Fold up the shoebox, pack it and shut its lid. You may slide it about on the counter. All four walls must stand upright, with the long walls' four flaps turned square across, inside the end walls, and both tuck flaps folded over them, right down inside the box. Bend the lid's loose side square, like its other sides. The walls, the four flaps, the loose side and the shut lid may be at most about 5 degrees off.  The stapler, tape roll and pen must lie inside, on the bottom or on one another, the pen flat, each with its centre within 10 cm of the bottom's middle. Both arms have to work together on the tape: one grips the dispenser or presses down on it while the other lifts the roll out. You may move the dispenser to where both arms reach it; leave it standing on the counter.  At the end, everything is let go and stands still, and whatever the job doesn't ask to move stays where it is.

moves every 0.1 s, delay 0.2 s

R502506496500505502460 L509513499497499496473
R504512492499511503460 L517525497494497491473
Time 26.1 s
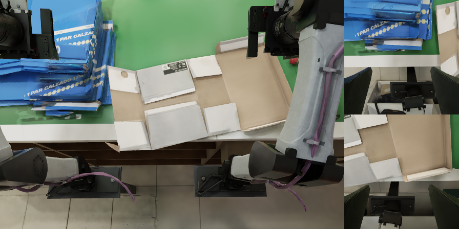C571 R558631335501589546600501496087 L425626334499586551600501498087

R504513488499514504475 L523530497493496488485
R504509485501517504500 L527528496495494486500
R504508485503518504500 L530527496496493485500
R505509485502518504500 L530525495496493484500
R505510485501518504500 L531525495496493484500
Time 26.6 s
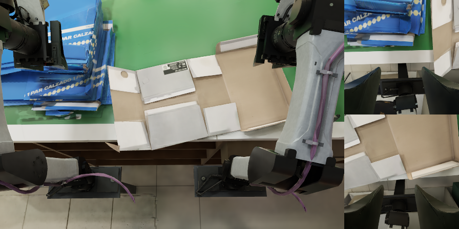C571 R559638333502591542599505484046 L430639334507591540600492502060

R505511486501518504500 L532525495495493483500
R505511487501518504500 L532524495495493484500
R505510487502519504500 L532525496495493483500
R505511487502519504500 L532526497495493483500
R505510487501518504500 L530524496494493483500
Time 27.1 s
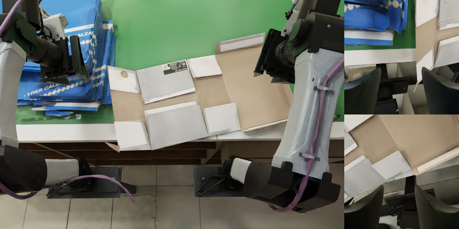C571 R561644328506592539593509463046 L440654332520593531596476510060

R505511486501519504500 L530525498495494486500
R506513487501520504500 L529527502497495488500
R505511487501518504500 L526525502497496491500
R506513486501520504500 L521524502497497493500
R507516485501522504500 L518524505498497495500
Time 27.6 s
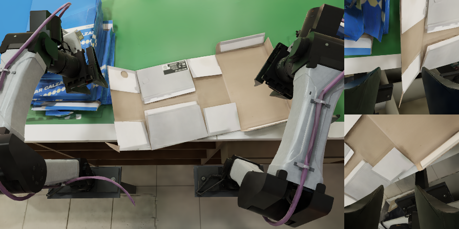C571 R564651322509593535581513443046 L449667332532591527591463517060

R507519483501524505500 L513516503498498496500
R508520482501525505500 L509507500498498497500
R507520482500526506500 L506500501499498497500
R507520483500525506500 L505499502500499497500
R507520484500525506500 L505499502
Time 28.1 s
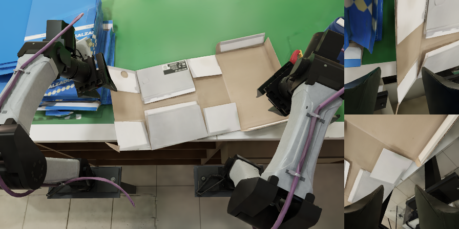C571 R567660316512595530561517422046 L453675333534590526590461520060

R507521484501525505500 L505499502
R505525487501522505500 L504499502
R504528490501519504500 L503500501
R501520494501513503500
R500517497501508501500
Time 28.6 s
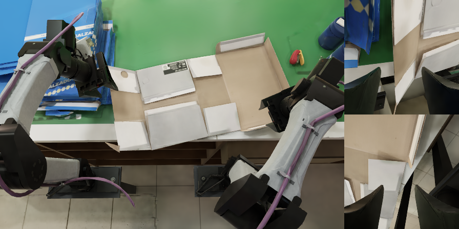C571 R571672309513596523532518407046 L454674333536590526589459520060

R501515500503504499500
R500516500502502500500
R499514499
R500510500
R500509500
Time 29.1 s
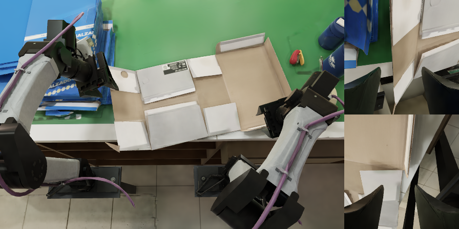C571 R572681307513597521525518405046 L455674333536590526588458521060

R500507500
R500507500
R501504500
R501504500
R501505501
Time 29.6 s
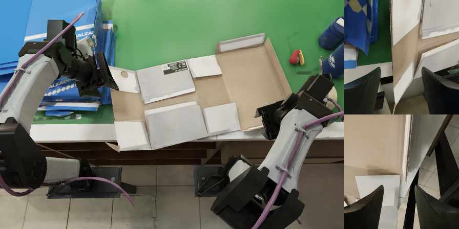C571 R572685307513597521524518405046 L455674333536590526588458521060

R500504501
hold
hold
hold
R500512500 L505511503
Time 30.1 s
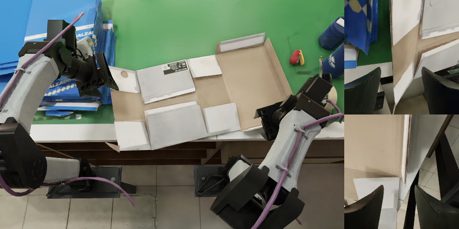C571 R572686307514597522524518405046 L455674333536590526588458521060

R499525499 L511522506
R497530497 L516525503
R497529496 L517521501496498502500
R498524498 L519506502496498504500
R498521498 L520495503497497507500
R499513499 L519486506498496509500
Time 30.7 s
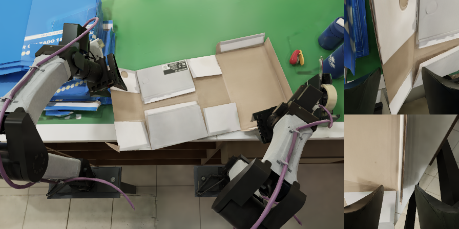C571 R572696307515596523524519405046 L461681336537589526589458517060

R498506498 L519478512500496510500
L512480513500495512460
L506485511500495513460
L500490509501495510471
L497492508502496506493
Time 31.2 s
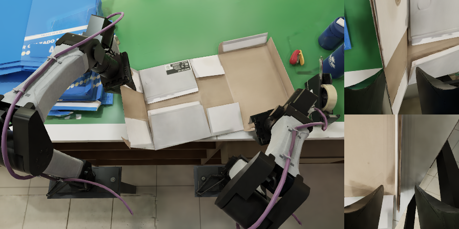C571 R572700307514596522524518405046 L470678336526594520594470518032

R500501500500501500460 L496493508502497504500
R500501500500501500460 L497493507502497503500
R500500500500501500475 L497493506502498502500
L498493505502498501500
L498494505
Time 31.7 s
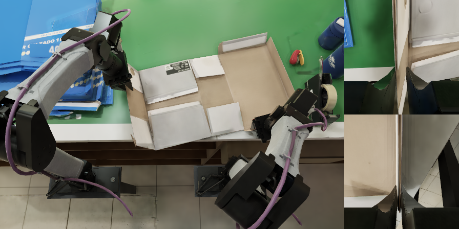C571 R571700307514596523522520405004 L470677337520596520595476521014

R500501498 L499496503
R500501498 L499497502
R500501498 L499498501500500500486
R500501498 L499499500500500500486
R500501498
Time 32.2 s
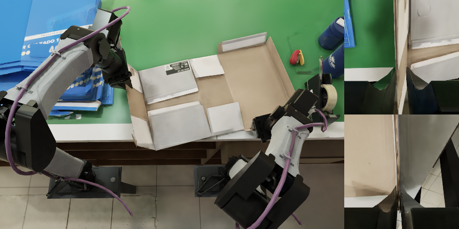C571 R572700308513596524521521404003 L469676338519596522595476522009

R501501498
R501501498
R501501498
R502500504499498499498 L500501501
R504499510499497499498 L500501503500499501497
R508498521499495499498 L501501507500497501497
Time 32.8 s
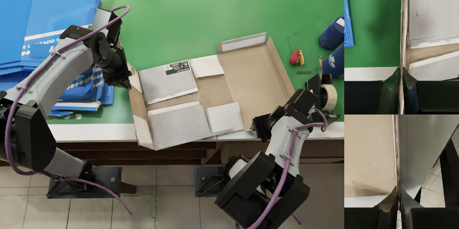C571 R571700308513596524521521404003 L470676338520596522594475522003

R511498529500494499498 L501501510500495501498
R514498537500492498498 L501502513500493501498
R516498542500492498498 L501502514501492502498
R514498532500494497498 L500502512501494502498
R514498533500494497498 L500502513501494502498
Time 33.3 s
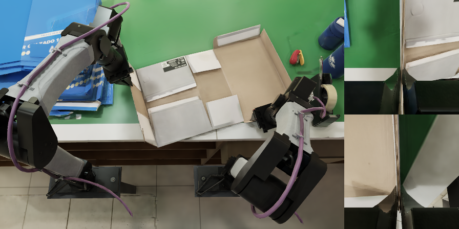C571 R572700317510597524528520406003 L471675341520596522592474529002

R515497538500493497498 L501502515501493502498
R514497533501494497498 L501502514501494502498
R514498531501494497498 L501502513501494502498
R514497532501494497498 L501502513502494502498
R514497532501494497498 L501502513502494502498
